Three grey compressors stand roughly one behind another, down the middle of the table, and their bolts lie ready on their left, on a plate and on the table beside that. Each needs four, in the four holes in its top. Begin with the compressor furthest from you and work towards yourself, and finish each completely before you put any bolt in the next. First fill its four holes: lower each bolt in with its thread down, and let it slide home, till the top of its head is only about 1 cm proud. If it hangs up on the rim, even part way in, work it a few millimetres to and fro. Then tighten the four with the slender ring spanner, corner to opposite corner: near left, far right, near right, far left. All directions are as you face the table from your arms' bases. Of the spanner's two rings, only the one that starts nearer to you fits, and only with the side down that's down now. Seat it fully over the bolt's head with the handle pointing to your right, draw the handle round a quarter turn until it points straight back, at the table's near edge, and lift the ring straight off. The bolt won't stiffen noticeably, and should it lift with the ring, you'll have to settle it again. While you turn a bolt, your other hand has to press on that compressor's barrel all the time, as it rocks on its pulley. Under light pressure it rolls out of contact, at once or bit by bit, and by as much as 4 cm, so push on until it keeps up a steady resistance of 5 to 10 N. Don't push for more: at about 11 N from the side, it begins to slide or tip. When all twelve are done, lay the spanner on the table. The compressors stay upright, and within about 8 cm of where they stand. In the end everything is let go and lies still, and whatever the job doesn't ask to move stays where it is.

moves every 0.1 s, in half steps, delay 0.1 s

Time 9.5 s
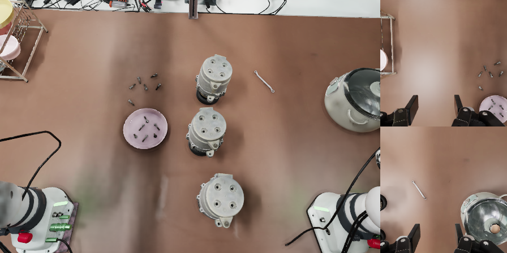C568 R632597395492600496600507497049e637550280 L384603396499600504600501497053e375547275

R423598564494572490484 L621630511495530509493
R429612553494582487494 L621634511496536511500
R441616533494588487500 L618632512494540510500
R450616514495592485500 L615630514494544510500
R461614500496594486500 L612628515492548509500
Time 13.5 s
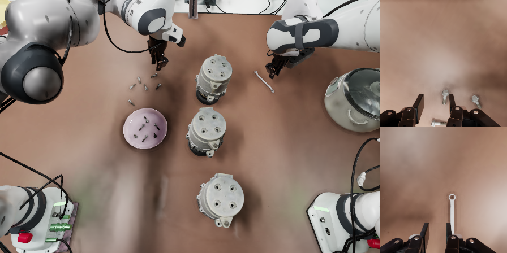C568 R597699391510599486417500444028e610568301 L463701402482598489554500416041e407596318

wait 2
R499496497
R498496499
R498496499
R499496497
R501496498
R501496498
R501496498
R501496498
R499496497
hold
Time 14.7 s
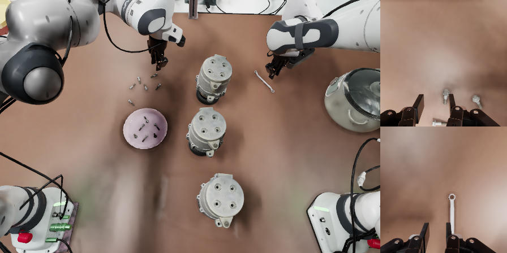C568 R597699391509599487418500443028e610568301 L463701402482598489554500416041e408596318

hold
hold
hold
hold
R499504495 L499504495500502500486
R497508489 L498508492500504500486
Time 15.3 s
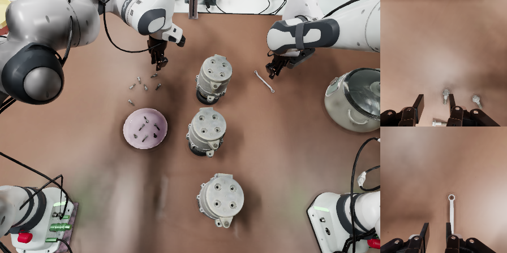C568 R597699390509599487418500443028e610568300 L463701402482598489554500416040e408596318

R495524474 L495520481500512500489
R491536460 L491532472500518500500
R490552454e469504489 L491546467501522498500
R490564454500504500500e463510492 L493552465502522497500
R493556468 L493542473502516497500
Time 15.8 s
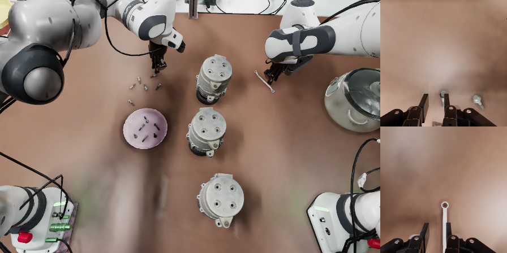C568 R596704385509599486418499443028e609568300 L462706400480597489547500411027e408596318

R499550486 L493530480502510497500
R503536502 L495514488502504497500
R506526510e471522506 L497508494
R505518512e468520502 L497510494
R500516512 L497510494
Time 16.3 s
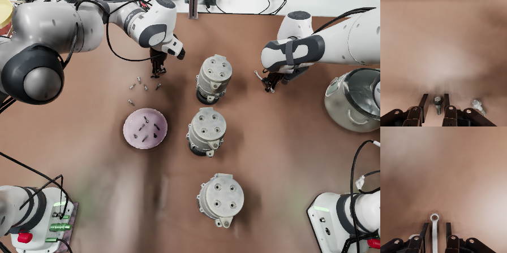C568 R595710380508599486417499445028e605569299 L462710398479597490542499409027e408596318

R497514510 L497510494
R498514511 L497510494
R500512512 L497510494
R501512510 L496510491
R501512510 L496510491
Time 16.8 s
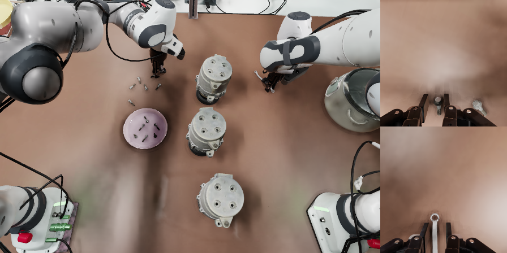C568 R595710380508599487417499445028e603570298 L462710398480598491542500409027e407595318

R500512512 L496510491
R500512512 L496510491
R498512511 L496510491
R498512511 L496510491
R498512511 L496510491
R498512511 L496510491
R498512511 L496510491
R498512511 L496510491
R498512511 L496510491
R499512509 L496510491
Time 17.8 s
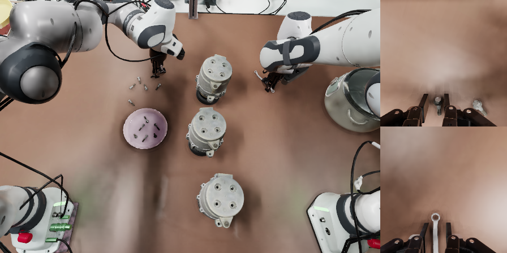C568 R595710381508599487417500444028e603570298 L462710398480598491542500409027e407594318

R500512507 L496510491
R501512505 L496510491
R501512503 L496510491
R502512501 L496510491
R502512501500500500472 L496510491501500498473
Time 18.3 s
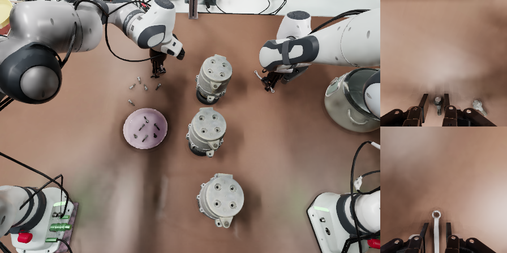C568 R595710382509599487417500444028e602570298 L462710398480598491542500409027e407594318

R502512501498500499472 L496510491501500498473
R503512499498500499476 L497510489498500499476
R507512500499500497486 L495510488498500499485
R508512498499500497493 L495510488498500499486
R508512498499500497493 L495510488498500499486
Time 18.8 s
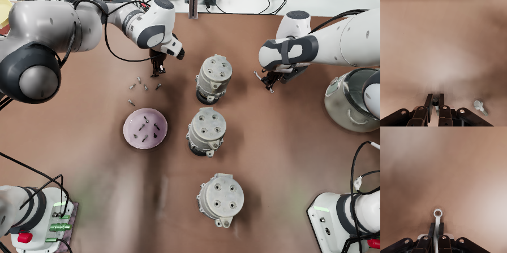C568 R594710382508599487417500444007e602570298 L462710398481598492541501409013e407594318

R508512498499500497493 L495510488498500499486
R508512498 L495510488
R508512498 L495510488
R508512498 L495510488
R508512498 L497510489
R508512498 L497510489
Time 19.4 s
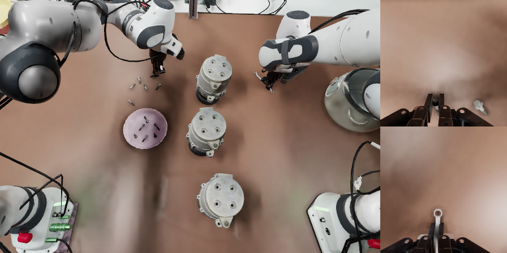C568 R594710382508599487417500444007e602570298 L462710398481598492541501409013e406593318

R508512498 L497510489
R508512498 L497510489
R508512498 L497510489
R508512498 L497510489
R508512498 L497510489
R508512498 L497510489
R508512498 L497510489
R508504498 L497500489
R508494498 L498488487
R504470498499486502493 L500456484496502495490
R500446496497472505493 L503424479494504490490
R495418492497446512493e530452464 L515374467492510474490
R490392489497426517493e546438453 L522336455489516463490
R488382481497410521493 L529318438489520452490
R488380472497404521493 L532316430489524447490
